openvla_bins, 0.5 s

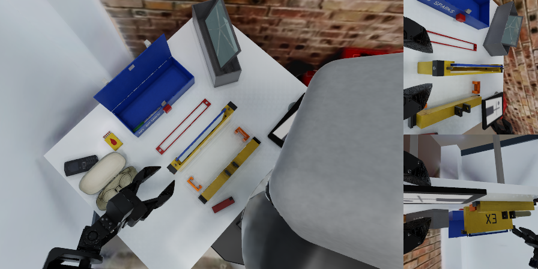R 392 1 843, -95 -22 21, -13 -30 -94, 51. L -105 119 728, 57 -48 66, 72 68 -13, 51. Camera 854, 0 -19 -98

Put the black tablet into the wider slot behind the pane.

128 128 128 128 128 128 0 128 128 128 128 128 128 145
